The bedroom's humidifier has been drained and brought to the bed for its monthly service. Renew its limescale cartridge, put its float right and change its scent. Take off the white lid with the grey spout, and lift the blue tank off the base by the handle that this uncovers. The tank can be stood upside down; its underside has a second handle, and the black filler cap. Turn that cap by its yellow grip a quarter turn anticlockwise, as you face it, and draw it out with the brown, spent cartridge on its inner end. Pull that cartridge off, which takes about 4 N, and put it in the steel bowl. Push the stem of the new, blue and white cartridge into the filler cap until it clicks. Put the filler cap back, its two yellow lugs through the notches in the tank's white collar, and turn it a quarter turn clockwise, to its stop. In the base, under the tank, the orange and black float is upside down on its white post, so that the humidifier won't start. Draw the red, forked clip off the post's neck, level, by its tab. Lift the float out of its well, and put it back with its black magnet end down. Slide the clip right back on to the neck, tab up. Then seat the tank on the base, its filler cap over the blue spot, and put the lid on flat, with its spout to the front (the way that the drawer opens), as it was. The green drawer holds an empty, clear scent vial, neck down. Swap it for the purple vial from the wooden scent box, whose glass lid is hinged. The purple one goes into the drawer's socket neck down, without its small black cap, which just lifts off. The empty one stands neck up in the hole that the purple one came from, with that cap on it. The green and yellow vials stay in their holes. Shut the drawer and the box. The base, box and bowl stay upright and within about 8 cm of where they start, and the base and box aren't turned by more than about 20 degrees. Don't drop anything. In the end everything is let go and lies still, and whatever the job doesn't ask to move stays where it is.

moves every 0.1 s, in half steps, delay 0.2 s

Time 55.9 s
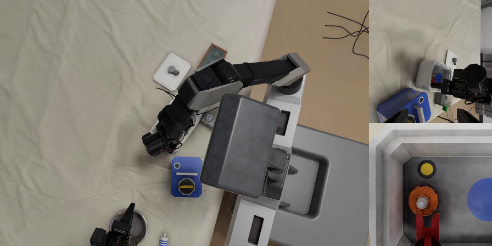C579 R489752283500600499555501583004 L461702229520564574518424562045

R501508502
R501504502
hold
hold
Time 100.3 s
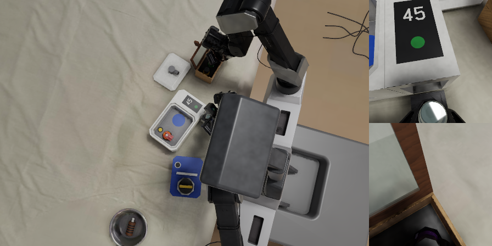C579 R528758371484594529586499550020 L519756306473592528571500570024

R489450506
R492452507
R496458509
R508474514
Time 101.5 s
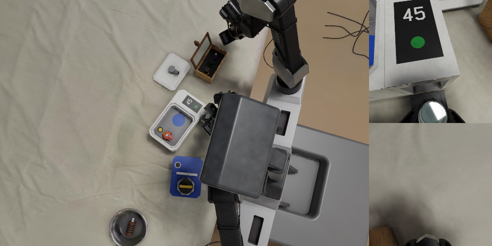C579 R541752390483593531587499549020 L519756306473592528571500571024

R517582498495500496490
R504554495
R501538497497500499490
R498516501501500502521
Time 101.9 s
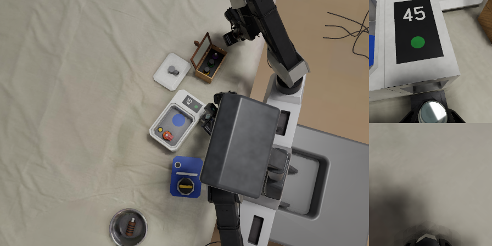C579 R544767392484594529586499550020 L519756306473592528571500571024

R496502502503500501521
R499498498500500500515
hold
hold
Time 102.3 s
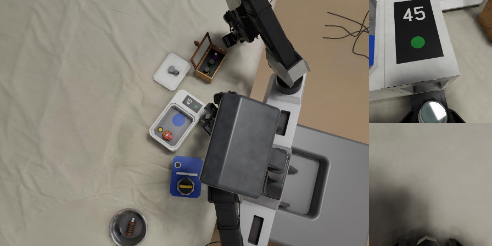C579 R543768393483594530586500550039 L519756306473592528571500571024

hold
R497468504503500501500
R493438508504500503500
R480404509508498507500
R473386506509496509500
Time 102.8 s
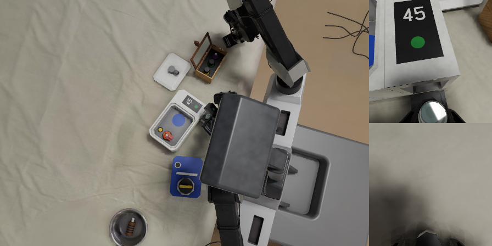C579 R544764391484595528587499550039 L519756306473592528571500571024

R460410472506496506491
R448438447503496505491
R432476405498490501489
R421492386498488501493
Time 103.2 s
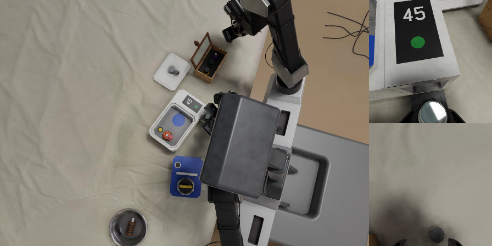C579 R539749386483594530587500549031 L519756306473592528571500571024

R438498408498490501493
R462500443498496501500
R482498480
R491500491
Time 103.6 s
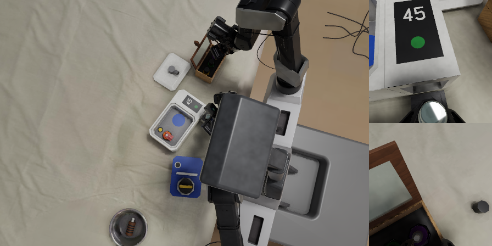C579 R529748371483594530586500550022 L519756306473592528571500571024

R496500497
hold
hold
hold
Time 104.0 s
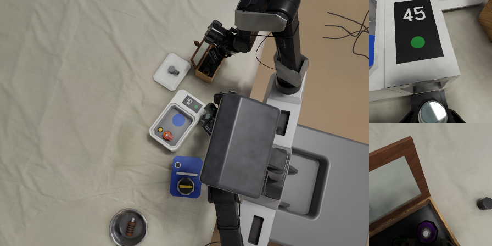C579 R528748369483594529586500551022 L519756306473592528571500571024

hold
R498528505501500497500
R498556508499500494500
R506568503496500493500
R514564497496500493500
R508534498498500496500
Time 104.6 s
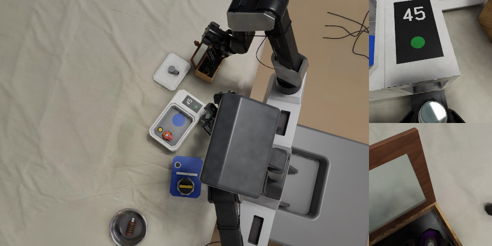C579 R526755371482594530586500551022 L519756306473592528571500571024

R500510500500500500500
R496496502
R498496501
R500500500500500500477
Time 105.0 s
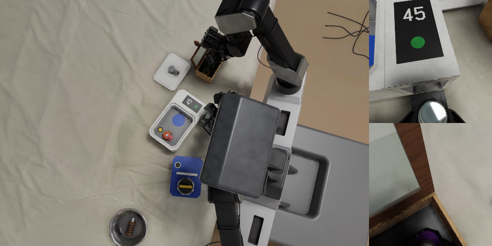C579 R526759371483594530586500551022 L519756306473592528571500571024

R500500500500500500477
R500500500500498500488
R500500500498498501488
R500502500498500501488
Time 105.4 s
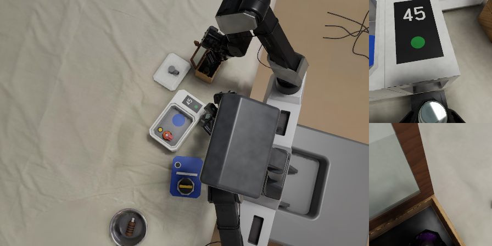C579 R527758371483594530586499551012 L519756306473592528571500571024

hold
hold
hold
R496488502
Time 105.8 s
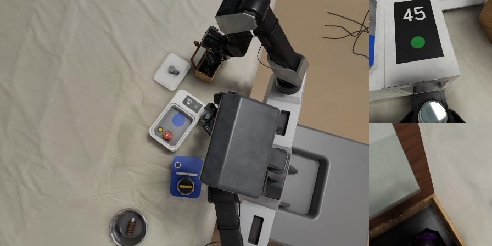C579 R527758371483594530586500551012 L519756306473592528571500571024

R494478501501500502490
R492470502
R493470504
R494470506
R496470505
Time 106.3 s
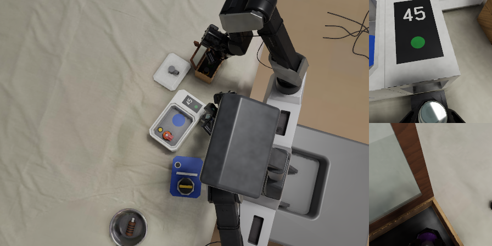C579 R526755371483594529586500551012 L519756306473592528571500571024

R494468506
R494468506
R492448507503500505490
R492430507503500505490
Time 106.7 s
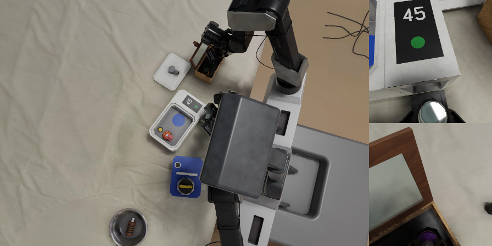C579 R525750371482594529586500551012 L519756306473592528571500571024

R494434510505502504490
R500452512
R511476519501502497490
R513486527
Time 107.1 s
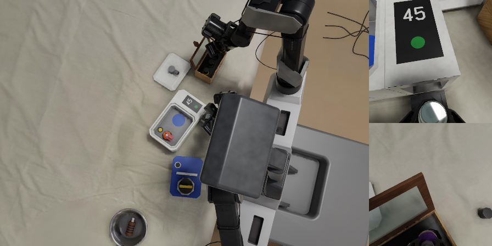C579 R525740371481593530586501551012 L519756306473592528571500571024

R520492565504506498490
R529494594504508498490
R539512616503510496490
R542530623502510495490
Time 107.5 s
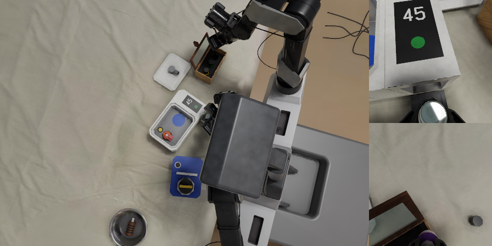C579 R527738381481594529585501552012 L519756306473592528571500571024

R538568591497508495490
R532596558494504494490
R524598519493502492490
R516586500494502494490
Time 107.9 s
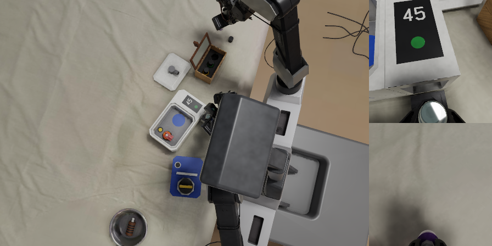C579 R531747400481593531586501551012 L519756306473592528571500571024

R507556496
R504538498499500498490
R503516501501500497518
R503502501502502499518
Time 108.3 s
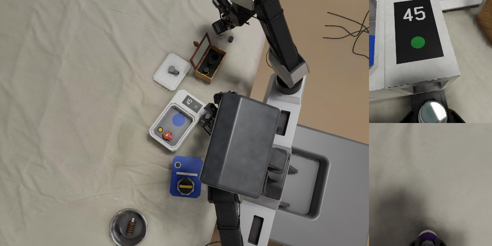C579 R532759400482594529586501551012 L519756306473592528571500571024

R503498501502502499515
hold
hold
hold
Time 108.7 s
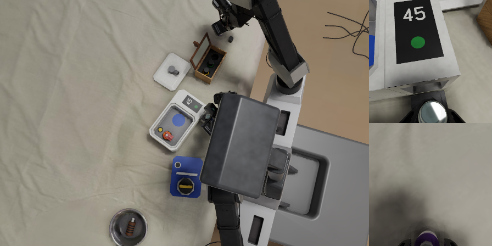C579 R532759401482594529586501551029 L519756306473592528571500571024

hold
hold
hold
hold
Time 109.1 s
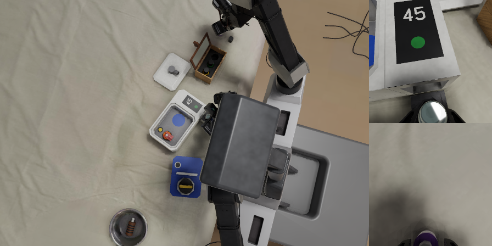C579 R533759401482594530586500550029 L519756306473592528571500571024

R497468504 L499484503
R495436507504500503500 L498470505
R480392509499494514500 L498458505
R475372505488488525500 L495450507
R460388469479486528500 L496430509505498502490
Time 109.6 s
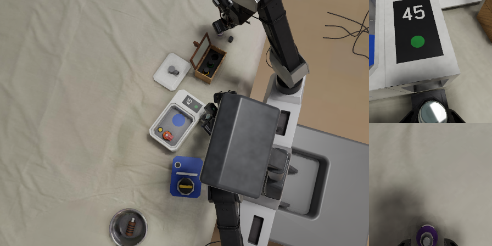C579 R532751399481595526586503552029 L519755306474593526571501570024

R447416433472486529500 L496412509507498501490
R435444394465482528500 L494388510513496499490
R426452381464480526500 L493376508517496498490
R422454379465478528500 L474374487533490484490
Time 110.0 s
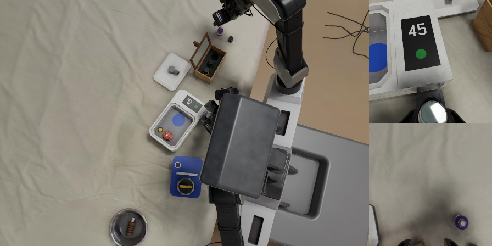C579 R523734387462592504578530555029 L520745306475593526571499571024

R422452379466478530500 L456380465548484471490
R425452379465480528500 L410392444557478466490
R427454376465480528500 L372400445562472468490
R427454376465480528500 L353412444563470470490
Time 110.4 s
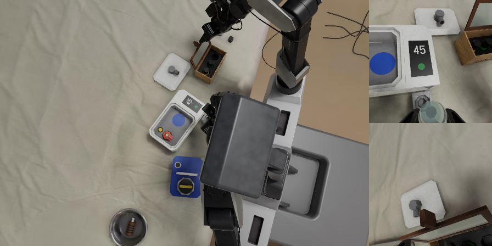C579 R508725364446581476563557552029 L517729302491587548564468570024

R429456375465478528500 L356420445563472470490
R430456377465478528500 L357426444562472471490
R432460376465478528500 L359430443562472471490
R432462376464480526500 L362434444559474470490
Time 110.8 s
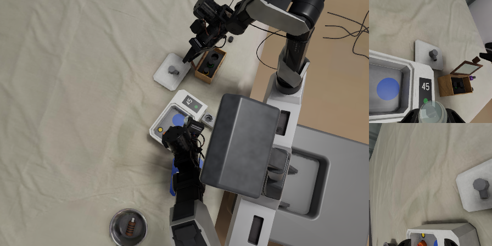C579 R493716341435560453544580541029 L493716294501561579540427555024

R432466376464480526500 L363440441557474471490
R430466377466478525500 L370444442555476472490
R430468377466478525500 L378450444554478473490
R427466380467482527500 L409466459540484478490
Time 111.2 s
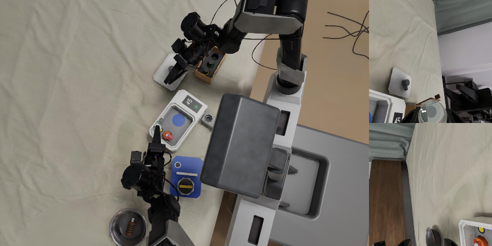C579 R479707318433533434523594524029 L470703285499522598513403522024

R426468383467482527500 L435472474529488486490
R446476414475486521500 L471476489516494496490
R460482444483492514500 L494480497506498503490
R480492477492498507500 L499478498
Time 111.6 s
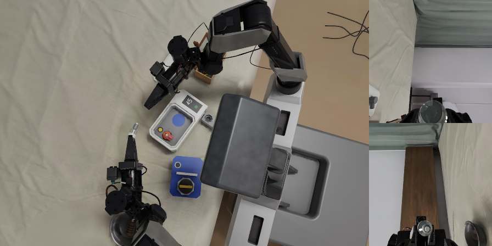C579 R466698298437505422503600504029 L457699280494502600498400502024

R491496491 L499478498
L499480498
L499480498
R497500499501500502505 L499482498
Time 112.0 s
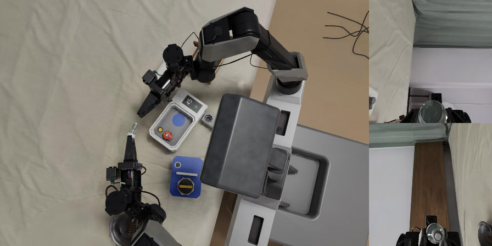C579 R463697295438500422501600500029 L457699280494502600498400501024

L497486499
L498492501
L500496500
hold
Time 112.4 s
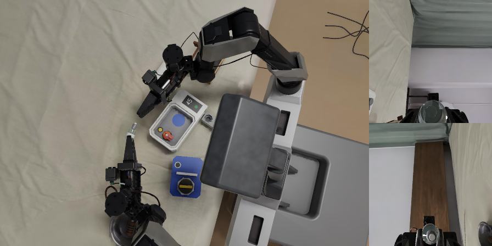C579 R463697295438500422500600500033 L457697280494500600499400500024

hold
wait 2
R488502482
R475504463498498501500
R480504456
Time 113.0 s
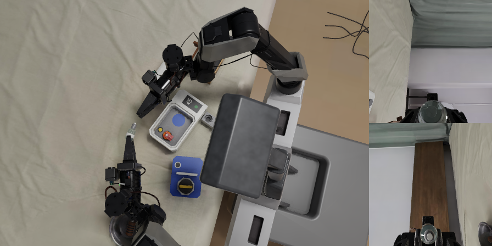C579 R462697294437500422500600500033 L457697280494500600500400500024

R488504461
R496502480
R500500496
R502502504
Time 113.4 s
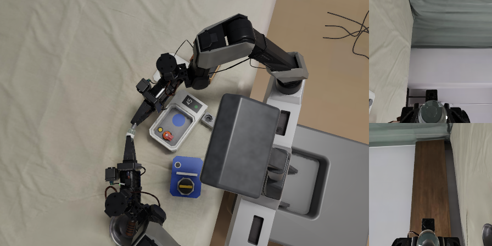C579 R459697287438499421499600499033 L457697280493500600500400500024

R500502504
R501502502502502499466
R500502500502502499466
R500502500500500500480
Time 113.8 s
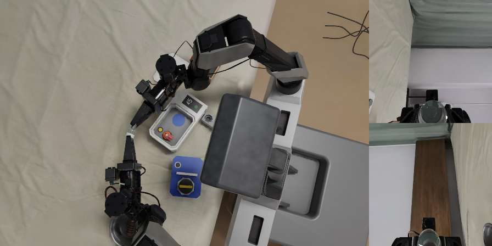C579 R459697287438499422499600499020 L457697280493500600500400500024

R501500502499500498488
R501500502499500498489
R501500502500500500489
L500500500500500500519
L499500498500500500519
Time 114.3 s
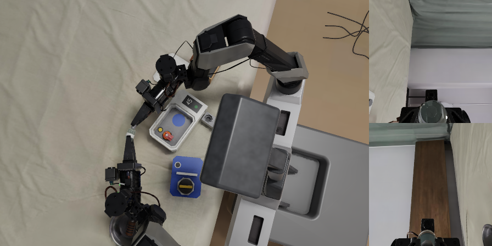C579 R459697287438499422500600500012 L457697280493500600500400500024

L499500498500500500514
hold
R508502532 L503502473
R515504565502502499490 L504504445499500498500
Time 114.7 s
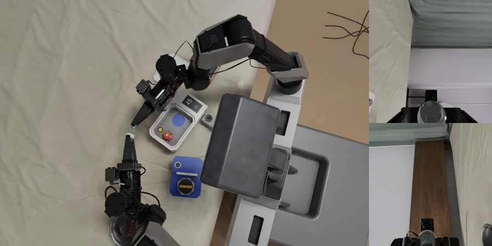C579 R459697287438500422500600500012 L457697280493500600500400500041

R535510602515512490490 L502504433499498498507
R557512612525516484490 L499498436499496498507
R578514612537520475490 L500496466500498500500
R583518610545524470490 L499494489
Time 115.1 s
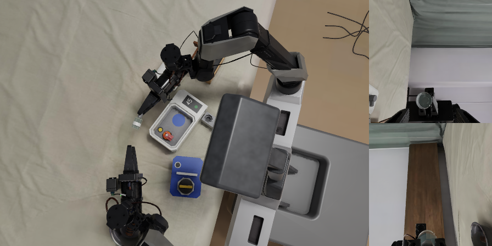C579 R466702302436512424509599508012 L459697270494500600500400500047

R586526606548526467490
R585528604548524467490
R587538605549524464490
R588542607549524464490
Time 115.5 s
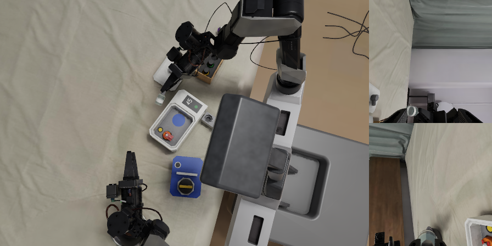C579 R483711322434550444535586536012 L458697268493500600500400500047

R589544604548524462490
R591548603549526460490
R593550602549524460490
R596552600547522461490
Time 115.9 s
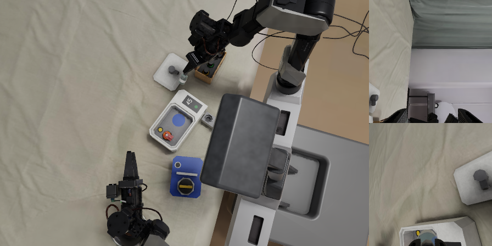C579 R501721342446581478563556554012 L458697268493500600500400500047

R598554599546524459490
R600554598546524459490
R579550577536518466490
R561548558527512474490
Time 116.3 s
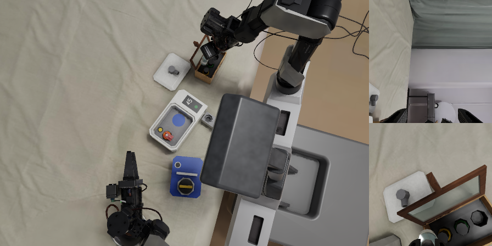C579 R520731362470594515582517555012 L458697268493500600500400500047

R537558530515506482490
R525570512507504487490
R508566502502500495490
R497556504500500500490
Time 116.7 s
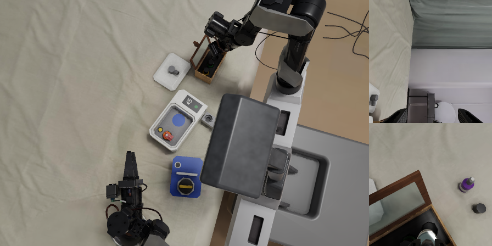C579 R528741370483594529586500551012 L458697268493500600500400500047

R496532502
R500514500
R502504499
hold
